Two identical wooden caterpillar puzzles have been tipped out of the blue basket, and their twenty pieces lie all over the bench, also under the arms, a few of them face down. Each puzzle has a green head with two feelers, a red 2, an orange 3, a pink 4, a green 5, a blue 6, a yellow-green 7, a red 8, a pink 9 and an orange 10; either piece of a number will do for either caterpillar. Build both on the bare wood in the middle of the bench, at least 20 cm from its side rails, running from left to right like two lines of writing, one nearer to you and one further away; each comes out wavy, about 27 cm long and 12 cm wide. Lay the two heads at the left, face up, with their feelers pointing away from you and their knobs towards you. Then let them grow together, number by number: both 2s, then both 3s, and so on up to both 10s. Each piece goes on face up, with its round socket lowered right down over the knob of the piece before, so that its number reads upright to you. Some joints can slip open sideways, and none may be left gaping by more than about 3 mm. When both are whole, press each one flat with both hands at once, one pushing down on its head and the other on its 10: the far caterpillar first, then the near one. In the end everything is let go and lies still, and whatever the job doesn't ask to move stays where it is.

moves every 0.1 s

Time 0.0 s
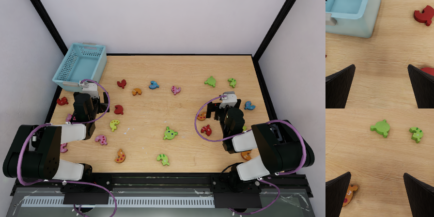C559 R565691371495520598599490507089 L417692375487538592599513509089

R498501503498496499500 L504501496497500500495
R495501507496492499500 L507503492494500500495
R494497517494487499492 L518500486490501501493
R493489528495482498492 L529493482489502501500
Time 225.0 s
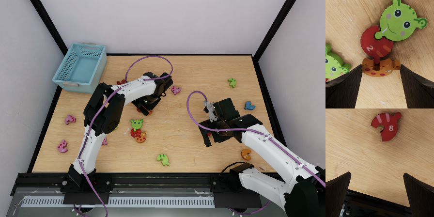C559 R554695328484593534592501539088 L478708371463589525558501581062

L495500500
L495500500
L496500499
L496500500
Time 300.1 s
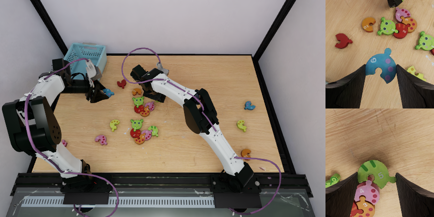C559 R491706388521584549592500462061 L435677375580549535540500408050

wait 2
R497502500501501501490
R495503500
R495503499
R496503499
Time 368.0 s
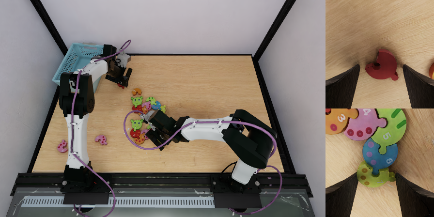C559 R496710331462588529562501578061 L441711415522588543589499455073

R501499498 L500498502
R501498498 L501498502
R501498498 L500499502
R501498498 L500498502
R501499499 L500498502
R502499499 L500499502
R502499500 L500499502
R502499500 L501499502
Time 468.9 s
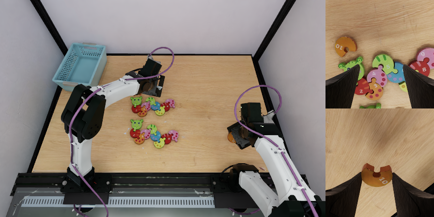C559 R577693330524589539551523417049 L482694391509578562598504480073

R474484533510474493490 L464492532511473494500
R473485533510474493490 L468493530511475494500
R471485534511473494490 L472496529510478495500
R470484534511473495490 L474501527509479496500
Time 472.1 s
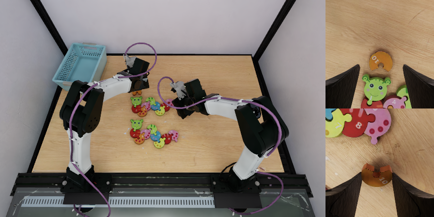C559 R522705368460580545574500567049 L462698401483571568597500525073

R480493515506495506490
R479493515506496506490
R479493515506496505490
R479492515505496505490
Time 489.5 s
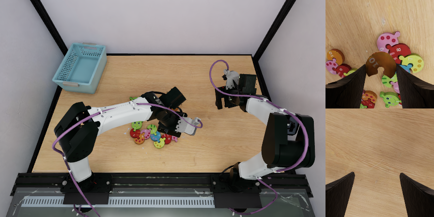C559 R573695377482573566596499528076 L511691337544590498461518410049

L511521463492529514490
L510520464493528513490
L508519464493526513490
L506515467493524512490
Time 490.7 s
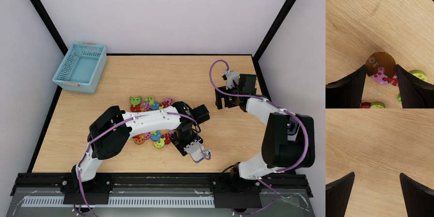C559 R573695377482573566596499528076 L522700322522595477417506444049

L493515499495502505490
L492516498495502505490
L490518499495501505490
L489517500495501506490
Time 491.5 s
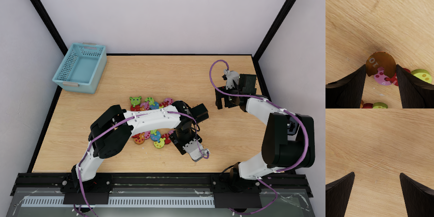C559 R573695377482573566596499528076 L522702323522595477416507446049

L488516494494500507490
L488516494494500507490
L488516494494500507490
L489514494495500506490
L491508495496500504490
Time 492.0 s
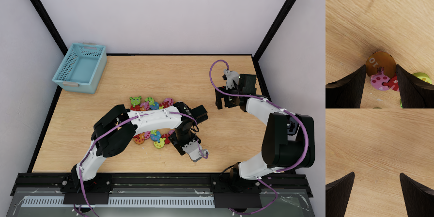C559 R573695377482573566596499528076 L521706323519595475416503446049

L494501496497500502490
L496499497
L497499498
hold
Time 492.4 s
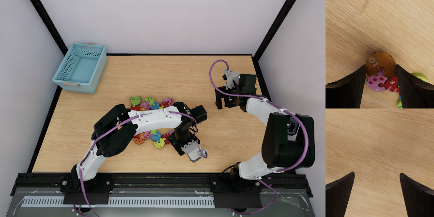C559 R573695377482573566596499528076 L519706322518594472416500446049

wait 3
L501500503501498500490
L501501505501495500490
L500502507501495500490
L499503508501496500490
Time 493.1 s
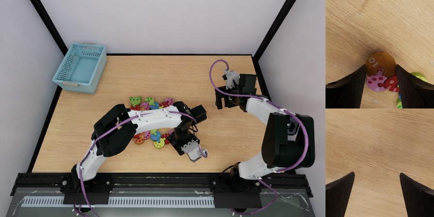C559 R573695377482573566596499528076 L519706322517594472416499445049

L498504509501497500490
L498505507
L498506506
L498506506
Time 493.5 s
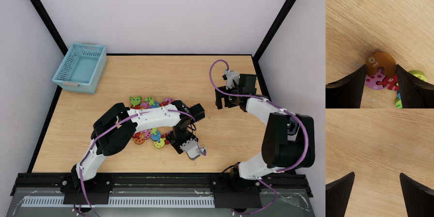C559 R573695377482573566596499528076 L517707324517594472417498444049

L499505506
L500504507
L501503507
L501503506
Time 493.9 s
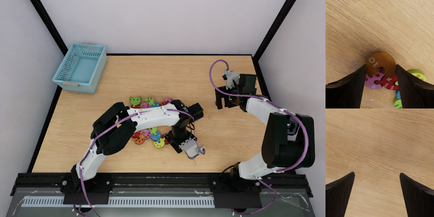C559 R573695377482573566596499528076 L516707325517594472418497443049

L502502506
L502501505
L502501505
L502501505
L502501505
L503501504
L503501504
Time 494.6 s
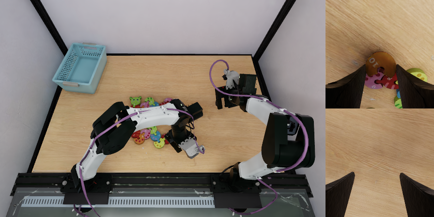C559 R573695377482573566596499528076 L516707325517594472418498443049

L503501503
L502501503
L501501502
hold
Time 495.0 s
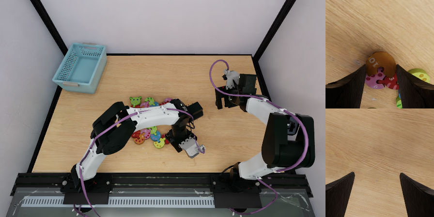C559 R573695377482573566596499528076 L517707326518594472418499443049

hold
hold
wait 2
L500501501502505498490
L502501502503511496490
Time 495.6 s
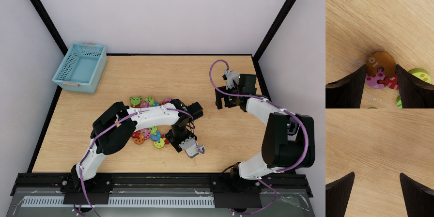C559 R573695377482573566596499528076 L517708326518595473417500444049

L502500501503510496490
L502500501502508497490
L500500501501504498508
L500501501501503498500
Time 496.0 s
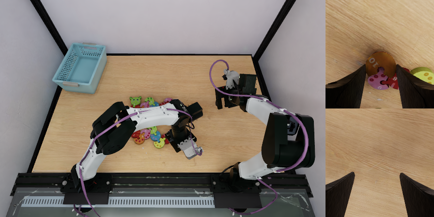C559 R573695377482573566596499528076 L517708326518595473413502450049

L499502501500500499500
L499503501500498500500
L498504501499495501500
L498504501498493502500
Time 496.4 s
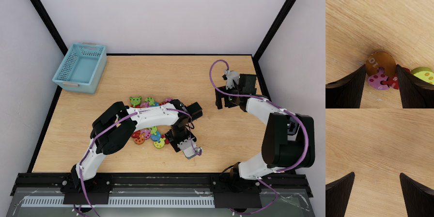C559 R573695377482573566596499528076 L517708327518594473413503450050

L498505501498493502500
L498506501498492503500
L499506501498494502500
L499507501498495502500
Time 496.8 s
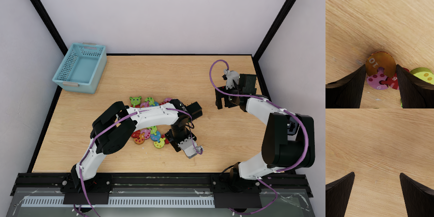C559 R573695377482573566596499528076 L517708327519594473415502447050

L499506500498496502500
L499506500498496502500
L500506500498496502500
L500505500499496502500
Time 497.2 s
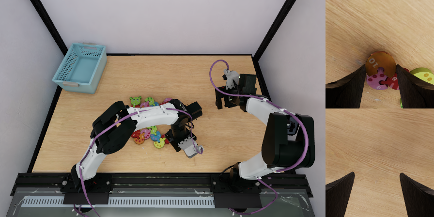C559 R573695377482573566596499528076 L517708327519594473416502446050

L500505499499497502500
L500503498
L501501498
L501498498
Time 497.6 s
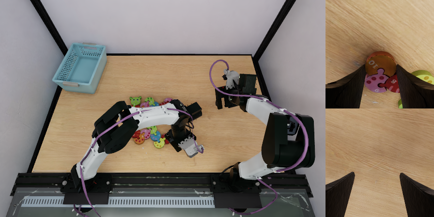C559 R573695377482573566596499528076 L516710327518594473418499443050

L501497499
L501497499
L501497500
L501497500
L501497501
L502497501
L502497501
L502495501501500498526
L503494502501500498526
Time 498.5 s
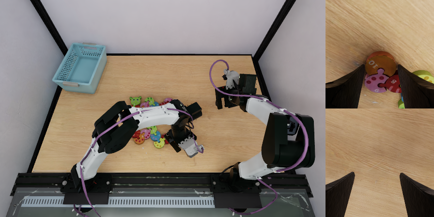C559 R573695377482573566596499528076 L516710327518595473418499443055

L503492501501500498520
L502491500
L505476498502500496500
L509462496504501493500
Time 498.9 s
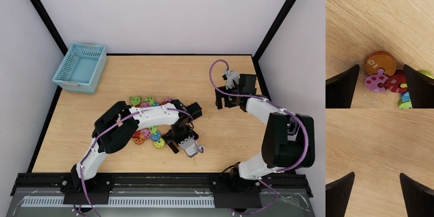C559 R573695377482573566596499528076 L516710327518595473418499443075

L510460496504501492500
L512448495505501490500
L513442495506500489500
L508452497504497491493
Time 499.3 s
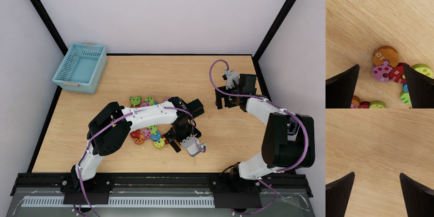C559 R573695377482573566596499528076 L519702327523594476418506444075

L503463500503493493493
L496474504500487495476
L491480507499481496480
L485481509498476497468
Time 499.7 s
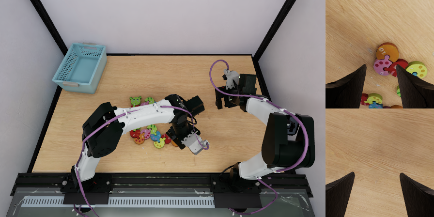C559 R573695377482573566596499528076 L520696327528594479423509437050

L481480511498473497480
L481478513498471497468
L481479513498471497480
L481480512498470497480
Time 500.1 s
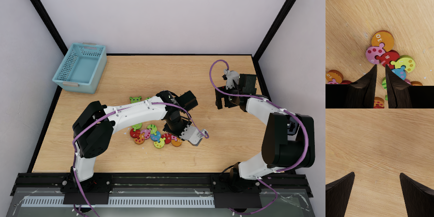C559 R573695377482573566596499528076 L514693330532594484441506420013

L481482512498470497493
L480483511498470497500
L481483512498470497500
L481484512498470497500
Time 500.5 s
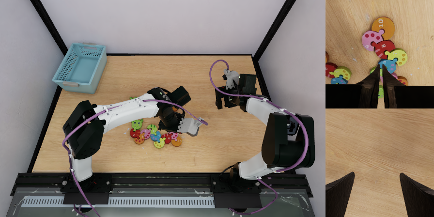C559 R573695377482573566596499528076 L507690333534594491468502405003

L482485512498470497500
L481486511497470497500
L481487511497471497500
L481488511498471498500
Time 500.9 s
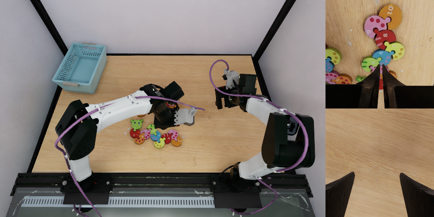C559 R573695377482573566596499528076 L501688336534594496496497400003

L481489511498471498500
L481490511498470498500
L480491511498470498500
R496498492497503500482 L480491512499470498500
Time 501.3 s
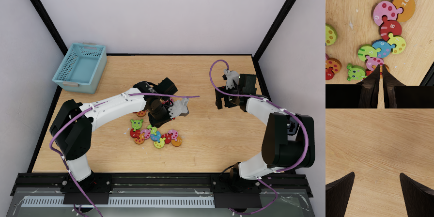C559 R573695377482573566596499528074 L495688338532595501523493403003

R493495484494506500482 L481491512499470498500
R486486476493510500470 L482492511500472498500
R478475472493512500481 L483492511500473498500
R479471476496511501487 L486493509500478498500
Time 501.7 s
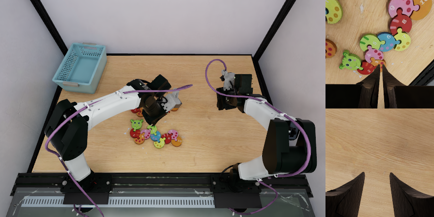C559 R568692372486577562598500522041 L490688341529595506547491412003

R478476474494512501481 L487492509501480498500
R478485468490514501482 L487493508501481498500
R473491461487514501488 L486493507501480498500
R470491459487514501484 L485493508500479499500
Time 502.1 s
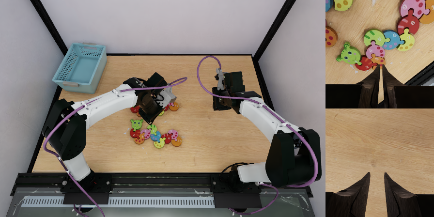C559 R559687365490581557599503514020 L486688343527596509562490422003

R472491460488515501485 L484494508500479499500
R474491461488516500490 L484494508500480499500
R473494461487516500500 L483495507500480500500
R473495461487516499500 L482495506500479500500
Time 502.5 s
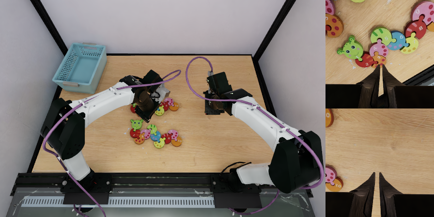C559 R547684355493587549600506504006 L483688345524596512576489436003

R475498463487515499500 L482495504500480500500
R475502464486515498500 L480496504499478500500
R475507464485514498500 L479496505499476501500
R483507470488512497500 L482496504499480501500
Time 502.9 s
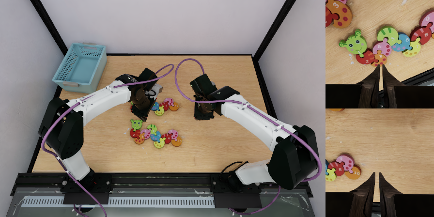C559 R536683346495592539600508494006 L479688347521597514587488452003

R484507470489511497500 L480497504499478501500
R484506471489511497500 L479498504499477501500
R481507472489510496500 L477498506498475501500
R481510472488509496500 L477498507499475502500
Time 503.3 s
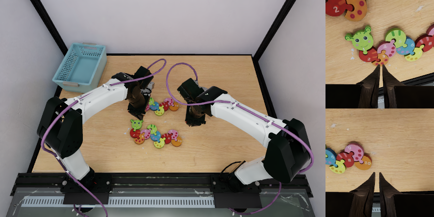C559 R528685339498595531599507487006 L474689349517597515595488472003

R486509474490508496500 L479498506499477501500
R490508475491508496500 L482498505500479501500
R495504481493506497500 L486498502500485501500
R496503483494505497500 L487498502500487501500
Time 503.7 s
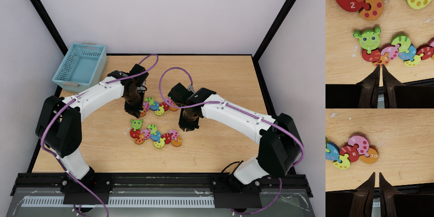C559 R523687335500597526598505481006 L471689352513598517599488489003

R496503484494504497500 L487498501500489501500
R498503484494503497500 L488499501500491501500
R498504484494503497500 L488498501501492501500
R499504485494503497500 L489499500501493501500
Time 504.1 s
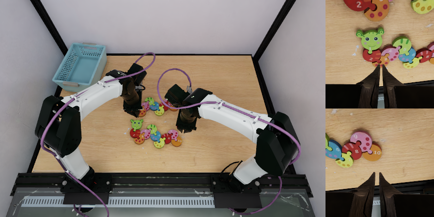C559 R521687333501597523597505477006 L470689353512598517599488497003

R500503486495502497500 L490499500501495501500
R499503486495501497500 L491499499501496502500
R499503486495501497500 L492498499501497502500
R499503486495501497500 L492498498
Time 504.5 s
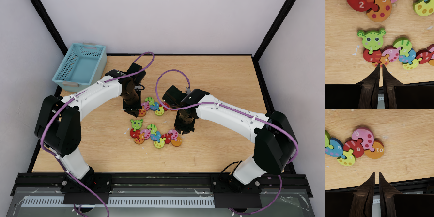C559 R519687332501598522597504476006 L469689353512598517599488499003

R499503486495501497500 L493498498
R502503487496501497500 L494498498
R504502489496500497500 L495498499
R505502490497500496500 L497497499
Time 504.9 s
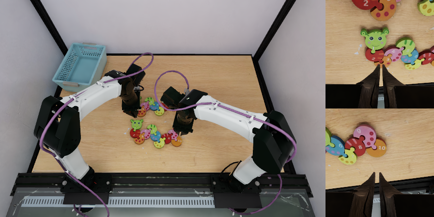C559 R517688331501598521597505475006 L468689352510598517600490501003

R506502490497500496500 L499497500
R506502491497500496500
R506502491497500496500
R506502493497500497500
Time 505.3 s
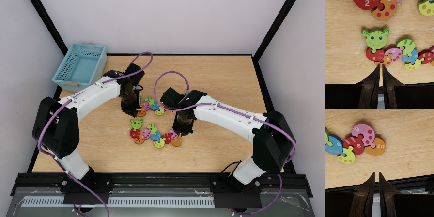C559 R518688329502598520597503475006 L467688352510598518599490501003

R504502495498500497500
R503501497
R501501499
R501500500
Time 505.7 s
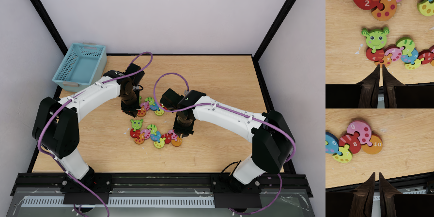C559 R519688328504598518597501475006 L467688352510598518599490501003

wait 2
R502498507 L499499505500498500500
R504497512499501499500 L497496509499495501500
R504494526499503499500 L495494520499489502500
R504492538499505499500 L493492531499485503500
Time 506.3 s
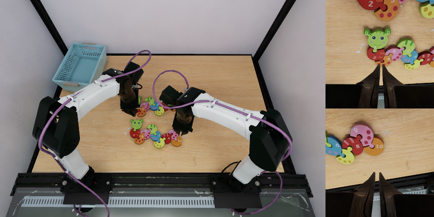C559 R518687330504598518597501474006 L466687353509598518599490504003

R505494533499504499500 L495495530499486503500
R505495533499503499500 L494500530498486504500
R505497534499503499500 L494501528498486504500
R505497539499504499500 L495500533498485504500
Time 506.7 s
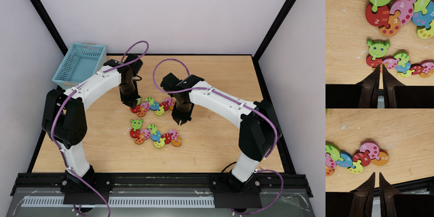C559 R518685344506598518594500467006 L465686364503598518598493520003

R505500544499506500500 L494502536499484504500
R505501544499506500500 L493504536499484504500
R504502532499504500500 L494505526499488503500
R504504530499504500500 L495507525499488503500
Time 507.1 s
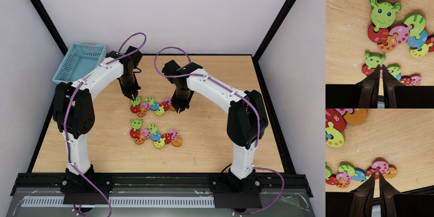C559 R517685357506598518592501460006 L464686373499598518595495532003

R504505529499504500500 L495508525499488503500
R504506533500504500500 L496508529499488503500
R504508534500505500500 L495510529499488503500
R505509528499504500500 L494512524499490503500
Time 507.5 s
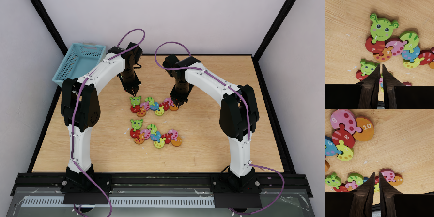C559 R517688367507598517589501455006 L463688381495598517590497543003

R504507526500503500500 L495512520499491503500
R504508522500503500500 L497513518500493502500
R504508520 L498513518501494502500
R504509519501502501500 L498515514501496502500
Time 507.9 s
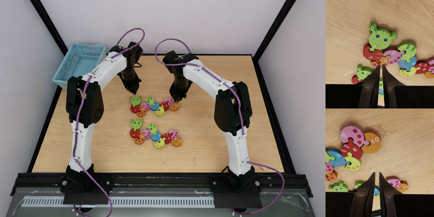C559 R516690373508598518588502453006 L462692385493598516587498549003

R503509517 L498514511501497501500
R503507514502501501500 L499513510
R502507511 L499511510
R503507508502501501500 L498512508
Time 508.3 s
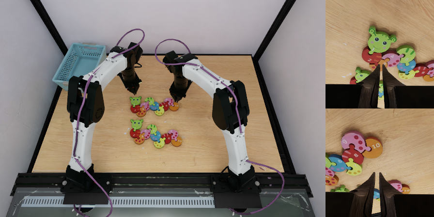C559 R516692375508598517588502452006 L462693386493598517587498550003

R504509506501501501500 L498514505
R506510504 L498514504
R507512502499500500500 L498512503499499502500
R507514501 L498509504
